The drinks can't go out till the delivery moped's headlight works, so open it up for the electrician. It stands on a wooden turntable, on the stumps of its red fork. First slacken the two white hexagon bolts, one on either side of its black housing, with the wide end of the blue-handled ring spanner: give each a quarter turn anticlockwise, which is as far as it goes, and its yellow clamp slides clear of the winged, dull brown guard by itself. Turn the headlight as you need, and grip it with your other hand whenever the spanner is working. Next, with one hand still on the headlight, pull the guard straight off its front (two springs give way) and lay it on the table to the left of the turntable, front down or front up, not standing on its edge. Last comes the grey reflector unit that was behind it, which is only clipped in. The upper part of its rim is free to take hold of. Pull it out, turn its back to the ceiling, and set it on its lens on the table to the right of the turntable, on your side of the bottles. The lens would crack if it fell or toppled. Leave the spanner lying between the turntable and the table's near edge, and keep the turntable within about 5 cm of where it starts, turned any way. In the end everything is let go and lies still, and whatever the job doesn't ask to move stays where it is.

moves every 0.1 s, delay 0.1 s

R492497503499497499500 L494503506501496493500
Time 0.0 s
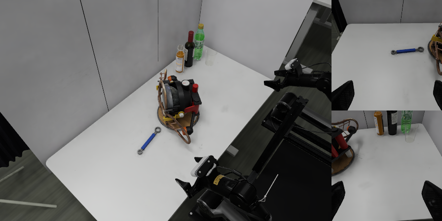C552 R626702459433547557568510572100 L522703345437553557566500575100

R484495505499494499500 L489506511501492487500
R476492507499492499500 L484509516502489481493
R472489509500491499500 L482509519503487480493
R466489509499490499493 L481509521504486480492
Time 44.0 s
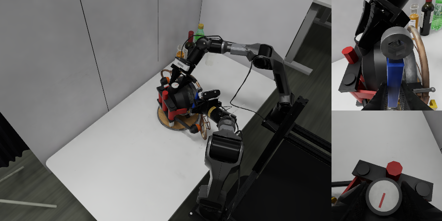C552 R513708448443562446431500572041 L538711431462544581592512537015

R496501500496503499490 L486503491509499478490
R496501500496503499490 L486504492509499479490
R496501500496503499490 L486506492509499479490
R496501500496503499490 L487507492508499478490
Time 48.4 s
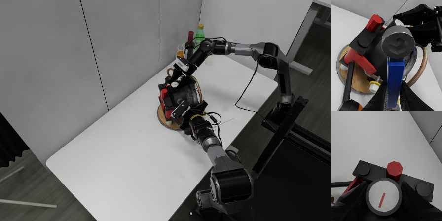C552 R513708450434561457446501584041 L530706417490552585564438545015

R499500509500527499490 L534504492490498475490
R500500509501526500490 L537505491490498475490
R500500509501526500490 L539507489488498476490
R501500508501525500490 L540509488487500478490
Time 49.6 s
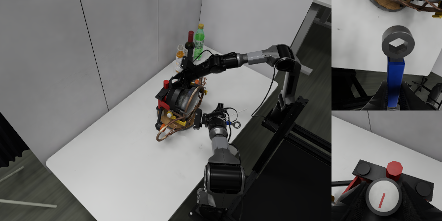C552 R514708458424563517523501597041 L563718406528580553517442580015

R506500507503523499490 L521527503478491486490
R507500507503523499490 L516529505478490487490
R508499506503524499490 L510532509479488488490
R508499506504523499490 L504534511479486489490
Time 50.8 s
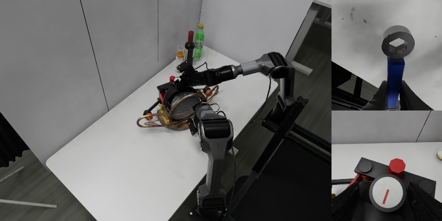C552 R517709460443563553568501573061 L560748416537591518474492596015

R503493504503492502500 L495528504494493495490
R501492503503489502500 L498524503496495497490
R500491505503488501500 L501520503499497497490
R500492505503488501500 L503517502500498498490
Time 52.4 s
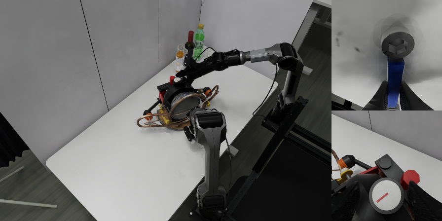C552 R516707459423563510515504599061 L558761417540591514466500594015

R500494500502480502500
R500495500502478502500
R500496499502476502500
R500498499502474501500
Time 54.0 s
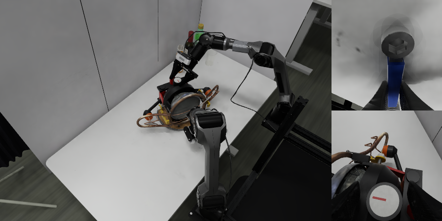C552 R515707456440561448437505578061 L558761417540591514466500594015

R502498503
R502498502
R501498501
hold
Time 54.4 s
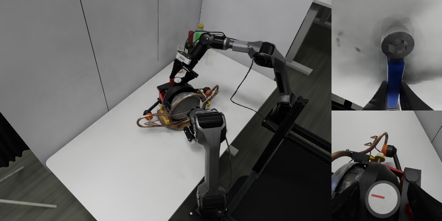C552 R516707457440561448437504577061 L558761417540591514466500594015

hold
hold
R501499501500500501488
R502498502500500500488
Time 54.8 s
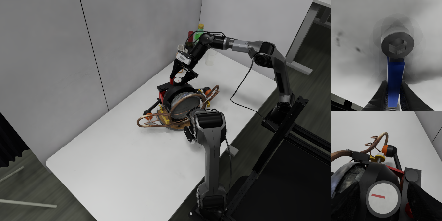C552 R516707457440561448437504577058 L558761417540591514466500594015

R502499502500500500469 L500500500500500500524
R502499501500500500475 L500500500500500500524
R501499501500500500484 L500500500500500500518
R500499502500500500484
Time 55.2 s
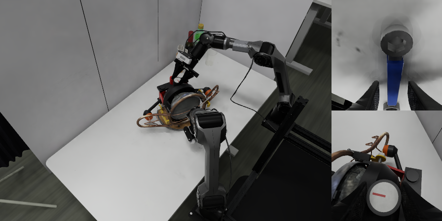C552 R516707457441561447436504577041 L558761417540591514466500594036

R500499502500501500484
R500499502
R500499502
R501499503500506500490 L501485498
R502499504500511500490 L501470497500501500500
R503499503500510500490 L501470497
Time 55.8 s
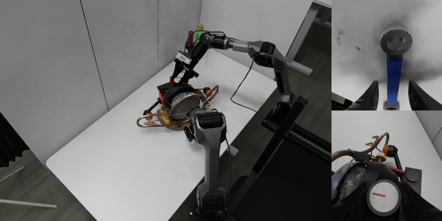C552 R516707457439561448438504578042 L558760417540590515466500594037

R504499504500515500490 L503471489500506502500
R504499505501520500490 L505473481500511503500
R506499505501524500490 L506471474501514504500
R507499504501525500490 L505473469500515505500
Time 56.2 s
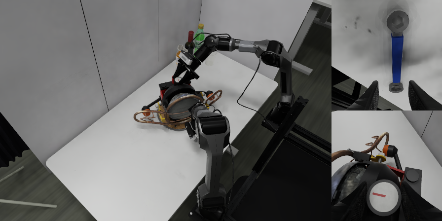C552 R517707458431561460452504588042 L559750414539591513473498596037

R507499504501526500490 L503475468500515505500
R508499503501526500490 L501476469500515506500
R508499502501525500490 L498477470501515507500
R508498502501525500490 L496478471502515507500
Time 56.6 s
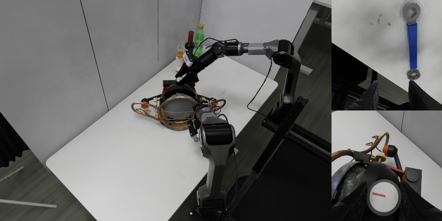C552 R519707459423561481480504598042 L561741405536593509488495599037

R508498501501523500490 L493478472502515508500
R508498501502521500490 L492479473503515508500
R508499500502518500490 L489479475503514509500
R507499500502516500490 L488479477504513509500
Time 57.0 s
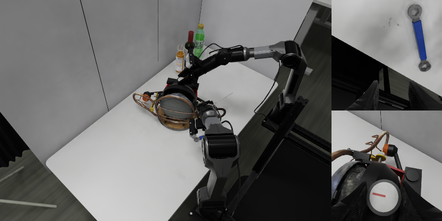C552 R521707460421561502506504600042 L559734398530595508504491600037

R507499500502516500490 L486480480505512509500
R508499500502516500490 L484480483506512509500
R508499500503519500490 L483480486506512510500
R509499499503521500490 L481479488507511510500
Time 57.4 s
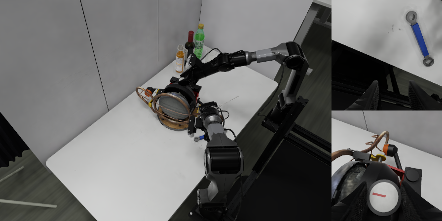C552 R522707460423561518526504596042 L555727392523597511518485597037

R510498500503523499490 L479479493508510511500
R510498501503524499490 L478478497508509511500
R510497500503525499490 L477477502509508511500
R510497499503526499490 L475475505510507511500
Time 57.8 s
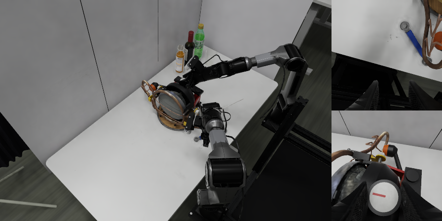C552 R524707460430561537549504587042 L550721390515597517531479593037

R509497498503523499490 L475474509511506511500
R509497498503521499490 L474473511511506511500
R507497499504513499521 L474472514511505511500
R506497499504507498521 L473472517511505512500
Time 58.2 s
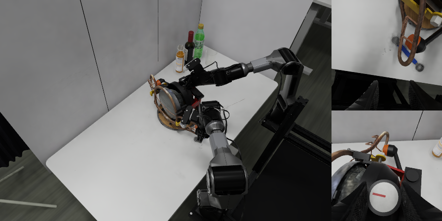C552 R526707459441561553569504572044 L543714393506596527540473588037

R503497499504497499515 L473471519511505512500
R499497497503489500500 L472471521511505513500
R497498496503481500500 L472471524512505513500
R496499496503476500500 L472471526512505513500
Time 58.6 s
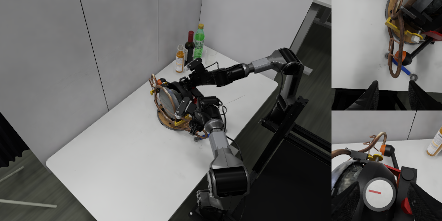C552 R528705459442561554569502573061 L536706398498593536548470582037

R496501495502474499500 L472473528510505514500
R496502494501473499500 L472475529509506514500
R496502493501473500500 L472477529508506515500
R497502492501473500500 L473477528508506515500
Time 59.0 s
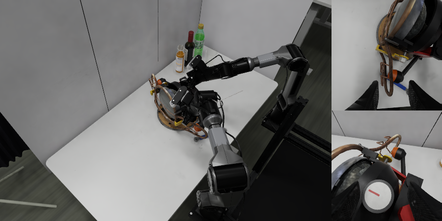C552 R527705460430561537548502588061 L528698406488588545558469576037

R497503492502475500500 L474479528507506515500
R497503491502477500500 L475481528506506515500
R498504492501479501500 L477483527505507516500
R498503493501481501500 L478484527504507516500
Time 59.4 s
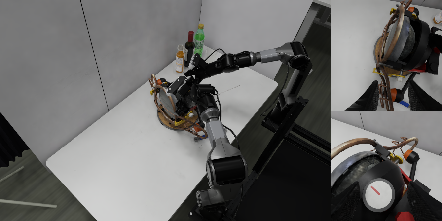C552 R526705459424562518525502597061 L522694414480583551567474569037

R498502494501482501500 L480486526503507516500
R498502494501483501500 L482488526502507515500
R498503495502481501500 L484492524501508515500
R499504495501479501500 L486495524500508515500
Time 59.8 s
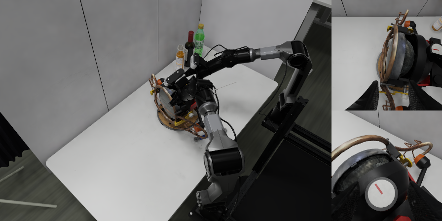C552 R526706458421561502505503600061 L516691421472579554576484563037

R498506494501477500500 L488497523500508514500
R497506493501475500500 L490499524500508514500
R498506493501475500500 L490504523500507510500
R499507493501475500500 L490508523501505507500
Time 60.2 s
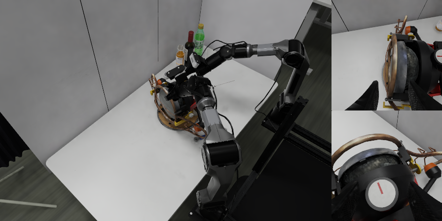C552 R525706457422561483481503598061 L513693427466577554582496557037

R499506494501482500500 L492505517502503504500
R500507494500483500500 L491505515502501503500
R500507494500484499500 L490504513502500503500
R500507495500484499500 L490505513502500503500
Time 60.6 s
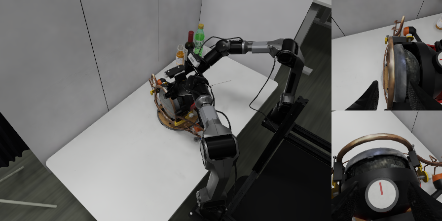C552 R525706457427560468462502592061 L512697432466576555585500553037

R500507495500489499500 L492502510503500502500
R500506495500490499500 L492500509503500502500
R500505495500491499500 L492500508503500502500
R500505496500490499500 L492502508
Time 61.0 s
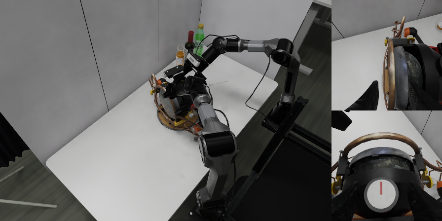C552 R525707456431560459451502587061 L510700435465576555585501553037

R501505496499490499500 L492503508
R501505496499490499500 L492504508
R501505496499492499500 L493503507
R500505495500489499500 L495500505
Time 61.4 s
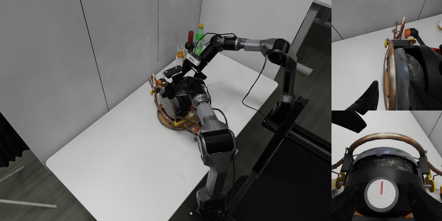C552 R525707456435560453442502582061 L509702436465575556585501552037

R500505495500486499500 L495498504
R501505496500489499500 L496497503
R502507496500493498500 L496497503
R501507497500497498500 L496496502
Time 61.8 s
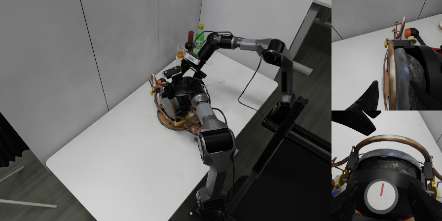C552 R524706455440559446434503575061 L509702437465575556585501552037

R501507497 L496497502
R501507498 L497498501
R501507498 L499498501
R501506498
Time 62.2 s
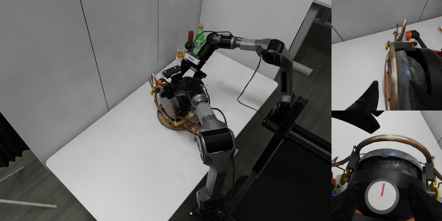C552 R525707455441559445433503574061 L508702437464574556585501553037

R501504498
R500502498
hold
hold
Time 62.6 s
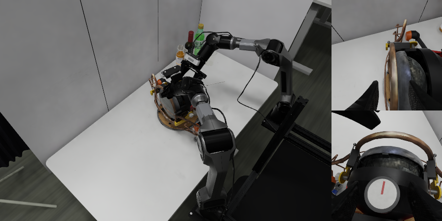C552 R525708455442560445433504574061 L508702437464574556585501553037

hold
hold
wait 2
R500501499500500500488 L496508507500500500495
R500502499500500500488 L493517515500500500495
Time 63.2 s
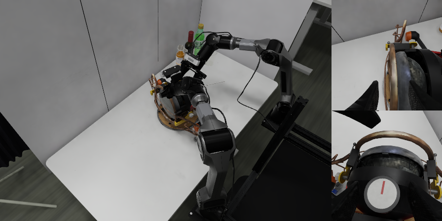C552 R525708455442560445433504574058 L508702438464574557585501553036

R500501499500500500494 L491521518
L490521518
L492514513
L494509510
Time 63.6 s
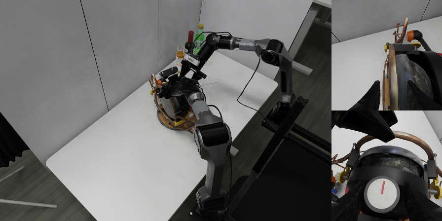C552 R525708455442560445433504574050 L505709443464575556585501553033

L497503505
L499500503
R500502500500500500475 L500499501501500500467
R500501500500500500475 L500499501501500500467
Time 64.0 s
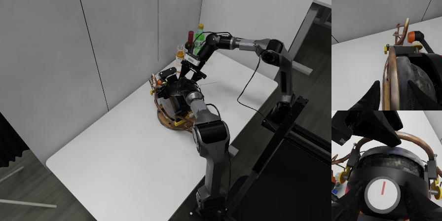C552 R525708455443560444432504574046 L504710444464575556585501553026

R499501501500501500484 L500499501501500500482
R500501501500500500484 L500499500501500500489
R500501500500500500484 L500499500500500500489
L500499500500500500489
L494499497
L489499493
L484498490
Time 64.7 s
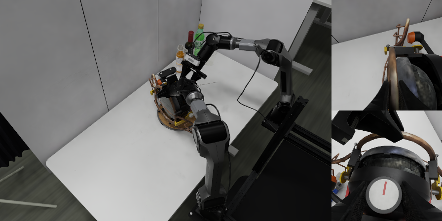C552 R525708455443560444432504574042 L504710444464574556585500553012

L480498488
L473497483
L465497478
L458496474499498502490
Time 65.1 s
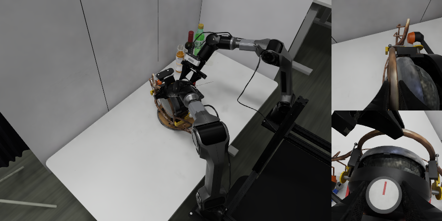C552 R525708455443560444432504574042 L501710443467574558585497552012

L458496473498499503490
L466494477498501504490
L483489487
L491483495505501501490
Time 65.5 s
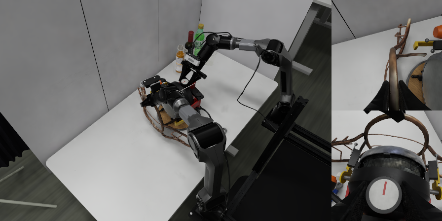C552 R525708455443560444432504574042 L487714433464577552585503553012

L493479498506500501490
L492478498506500501490
L492478499507500501490
L492478499507500501490
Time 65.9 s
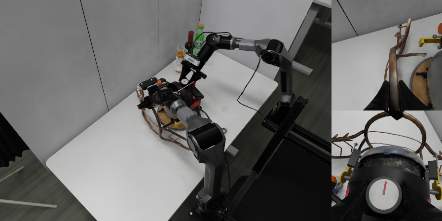C552 R525708455443560444432504574042 L485715431465578552585503553012

L493478500507500502490
L493478500506500502490
L494478501506500502490
L497478502507501502490
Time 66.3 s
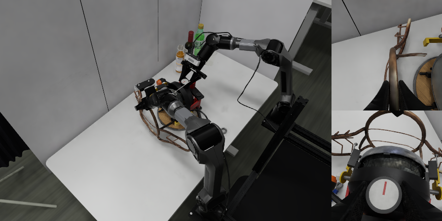C552 R525708455443560444432504574042 L482715429466578552585502553012

L499478504507500502490
L500478505507500502490
L500478505507500502490
L499478505507500502490
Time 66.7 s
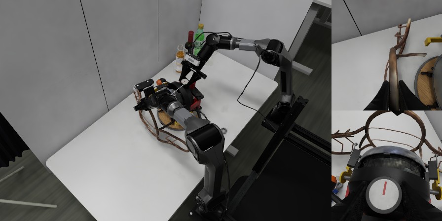C552 R525708455443560444432504574042 L482714429466578552585502553012

L499481505506500502490
L499487504504500501490
L499492503
L500496502
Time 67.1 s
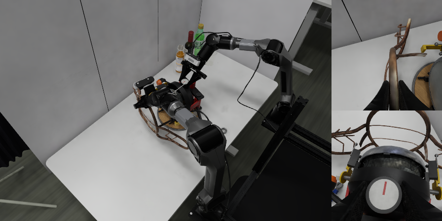C552 R525708455443560444432504574042 L482710430465575556585500553012

hold
hold
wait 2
L492497491
L485495482
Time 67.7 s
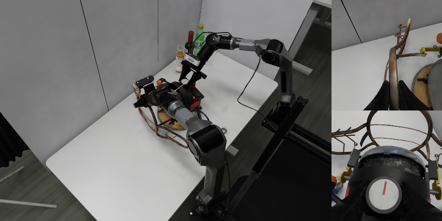C552 R525708455443560444432504574042 L482709430465575557585500553012

L480499471500499495490
L480506464501498490490
L485513464501498487490
L489517463502499485490
